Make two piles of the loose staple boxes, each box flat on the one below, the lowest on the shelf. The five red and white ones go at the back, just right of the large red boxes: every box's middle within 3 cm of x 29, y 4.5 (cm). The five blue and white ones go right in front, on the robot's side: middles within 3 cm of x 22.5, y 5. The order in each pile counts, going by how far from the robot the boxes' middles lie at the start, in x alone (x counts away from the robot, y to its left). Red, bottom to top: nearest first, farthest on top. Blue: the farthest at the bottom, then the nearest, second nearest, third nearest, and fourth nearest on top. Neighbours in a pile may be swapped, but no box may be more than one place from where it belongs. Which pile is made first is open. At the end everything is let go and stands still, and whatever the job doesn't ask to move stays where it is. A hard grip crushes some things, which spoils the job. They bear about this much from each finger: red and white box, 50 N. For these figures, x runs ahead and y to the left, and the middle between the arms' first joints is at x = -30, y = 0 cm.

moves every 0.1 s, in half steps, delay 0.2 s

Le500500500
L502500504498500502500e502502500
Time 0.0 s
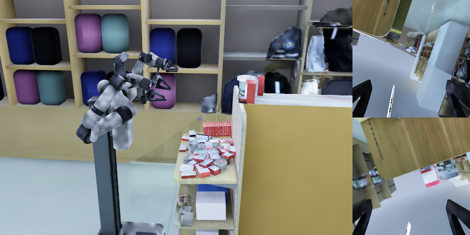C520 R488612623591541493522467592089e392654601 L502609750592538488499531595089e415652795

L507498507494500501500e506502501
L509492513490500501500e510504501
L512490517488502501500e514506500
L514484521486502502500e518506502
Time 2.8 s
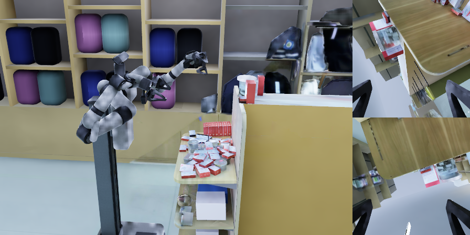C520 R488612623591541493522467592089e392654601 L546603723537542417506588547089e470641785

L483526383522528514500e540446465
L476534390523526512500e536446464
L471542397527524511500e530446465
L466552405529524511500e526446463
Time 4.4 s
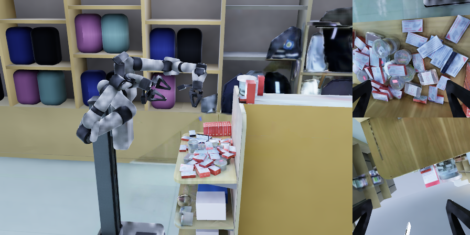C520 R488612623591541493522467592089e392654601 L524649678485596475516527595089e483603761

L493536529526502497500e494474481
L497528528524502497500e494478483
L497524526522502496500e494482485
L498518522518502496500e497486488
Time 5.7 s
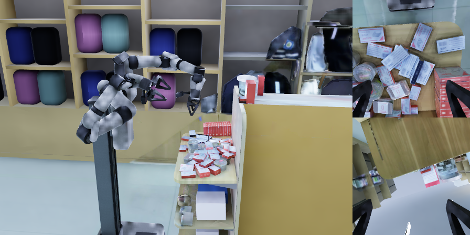C520 R488612623591541493522467592089e392654601 L522659687488599500518502598089e481595755

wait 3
L498514496500500498493
L495528492500500498493
L483540476497500494500
L476548460495498492500e499498492
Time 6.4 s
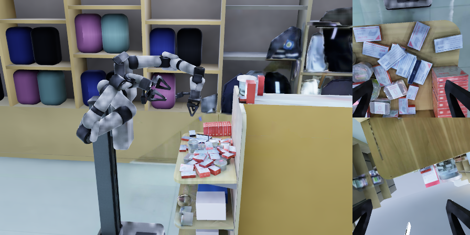C520 R488612623591541493522467592089e392654601 L522662688490599503518499598082e481595755

L466546449495498489500e499494488
L470538447494498485500
L467530439492500485500
L468536443495498487500
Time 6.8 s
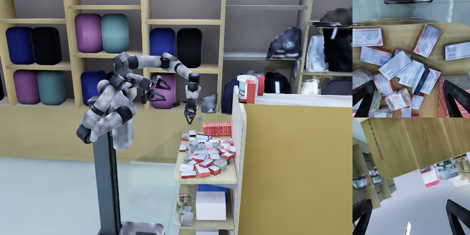C520 R488612623591541493522467592089e392654601 L518672680498600502515498599082e481596754

L464542446495498487500
L463538442495500487500
L464540444495500487500
L468540445495500487500
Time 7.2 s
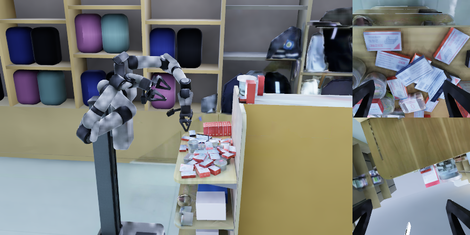C520 R488612623591541493522467592089e392654601 L513680671509600501512498599082e482597750

L476526462495500492500
L481528472494502499500
L487534477494500499500
L486538483496500498500
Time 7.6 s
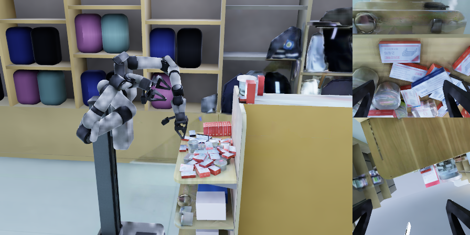C520 R488612623591541493522467592089e392654601 L509686664517599500511498599082e484599745

L488530485
L495522489
L495522492
L499520494
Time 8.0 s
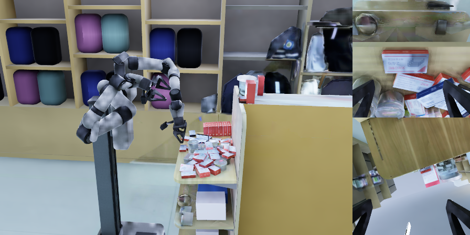C520 R488612623591541493522467592089e392654601 L507692663518598499511499599082e485602744

L499516492
L499516492
L499518494
L499516494
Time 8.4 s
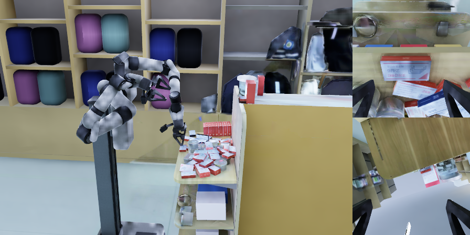C520 R488612623591541493522467592089e392654601 L507696663518598500511498599082e486604743

L499508492
L499502492
L499500492
L499500494
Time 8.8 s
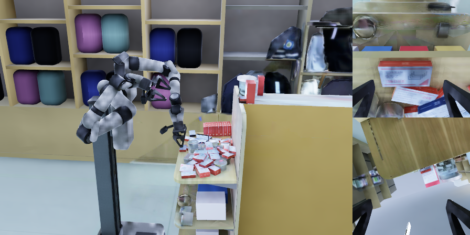C520 R488612623591541493522467592089e392654601 L507697663518598500511498599082e486605743

L499500494
L500500496
hold
hold
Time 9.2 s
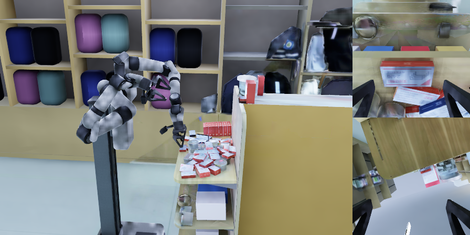C520 R488612623591541493522467592089e392654601 L507697662517598498511500599082e486605742

L502506498
L502512498
L500516498
L498518500
L500516500
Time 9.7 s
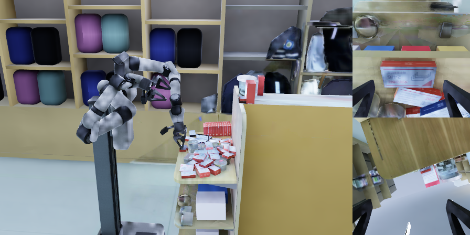C520 R488612623591541493522467592089e392654601 L507699662517598498511500599082e487606742

L502516498
L500516498
L498516498
L498514500
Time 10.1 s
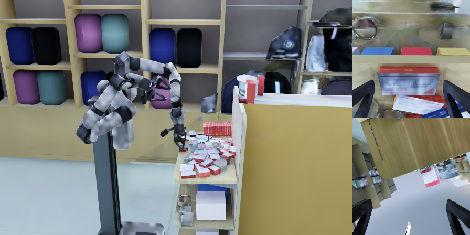C520 R488612623591541493522467592089e392654601 L508702661517598498511500599082e487608741

L500508500
hold
hold
hold
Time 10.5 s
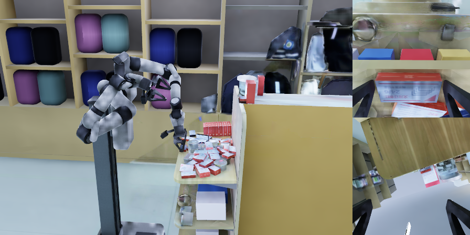C520 R488612623591541493522467592089e392654601 L508704661517598498511500599082e487609741

L500500500502500500495
L500500500502500500495
L500500500502500500492
L500500502500500500492
L500500502500500500492
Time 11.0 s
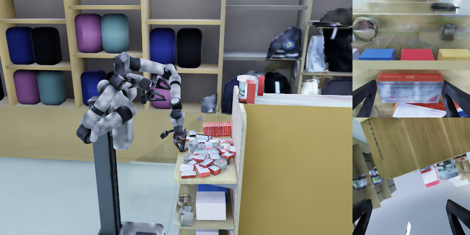C520 R488612623591541493522467592089e392654601 L508704661517598498511500599075e487609740

L500500502502500500492
L500500502502500500492
L500500502500500500492
L500500502500500500495
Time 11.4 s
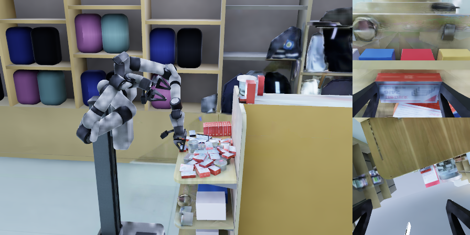C520 R488612623591541493522467592089e392654601 L508704661517598498511500599066e487609740

L500500500500500500495
L500478502500498500506
L504456504
L521444510498484498500
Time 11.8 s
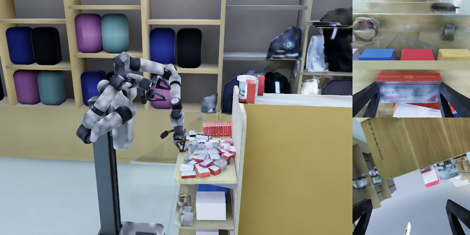C520 R488612623591541493522467592089e392654601 L507704661517598498511500599066e487608741

L540444514496474496500
L551462527496466498500
L558472530496462498500
L560480530496458498500
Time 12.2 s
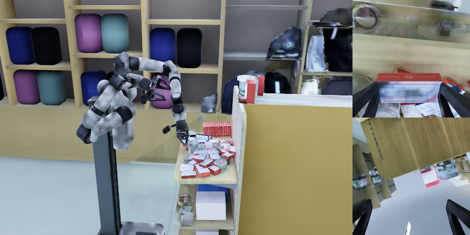C520 R488612623591541493522467592089e392654601 L513694664519598498497503600066e486605744

L560484530496458498500
L562486530494458499500
L560488530494458501500
L558490532494458501500
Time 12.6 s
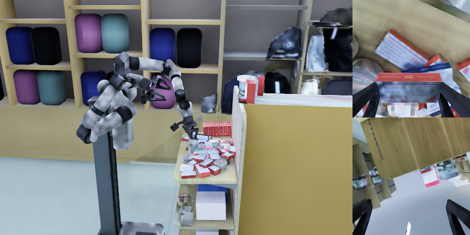C520 R488612623591541493522467592089e392654601 L525690668521598500469507595066e486604747

L558490530494458499500
L558492530494458501500
L557492528494458501500
L555494528494458501500
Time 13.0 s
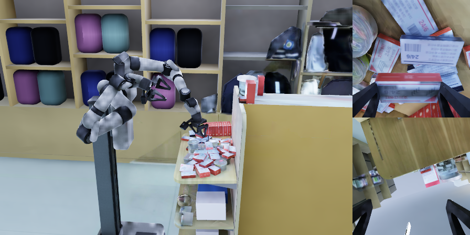C520 R488612623591541493522467592089e392654601 L537688674522598501444511582066e486606748

L553496526494460501500
L551498523494460501500
L551498521494460501500
L550502519494460501500
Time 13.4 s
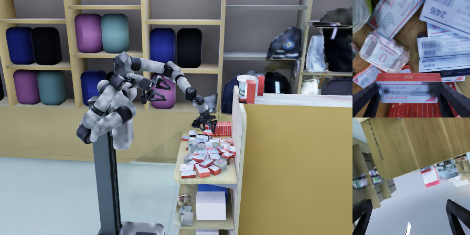C520 R488612623591541493522467592089e392654601 L549687681523597504423516561066e487608747

L552508518492460501500
L548516517492464501500
L540520516494468501500
L529518509496476500500
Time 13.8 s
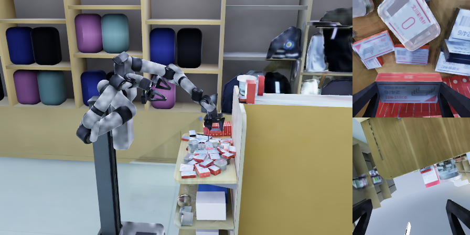C520 R488612623591541493522467592089e392654601 L561688687522597506409519537066e489612743

L525514503496482500500
L522510502496484500500
L521510504496486498500
L516510502496488498500
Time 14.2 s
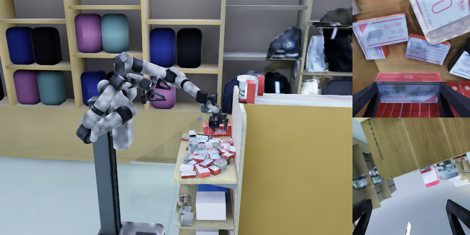C520 R488612623591541493522467592089e392654601 L566691689520598507404518522066e490616739

L516508500498490498500
L514504500498492498500
L510504497
L508508499498496498500
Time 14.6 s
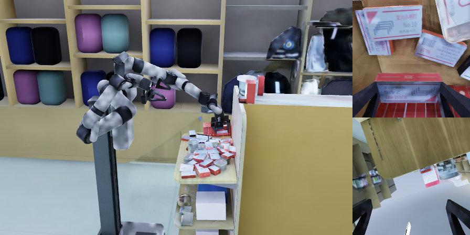C520 R488612623591541493522467592089e392654601 L568693690519598508403518515066e491618737

L510512501500496496500
L508508499
L506502495
L506496495
